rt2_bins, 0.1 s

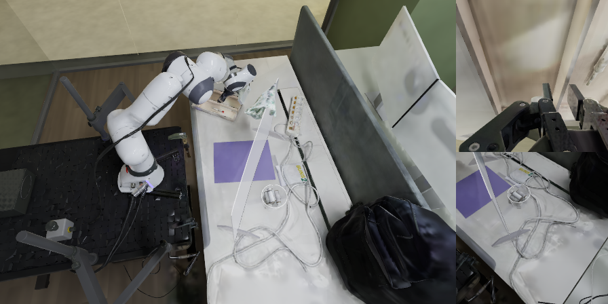R 432 477 51, -46 30 -84, -56 -83 1, 25. Camera 290 -609 1185, 9 52 -85, 98 -17 0

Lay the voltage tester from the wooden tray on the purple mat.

0 126 126 130 123 120 129 133
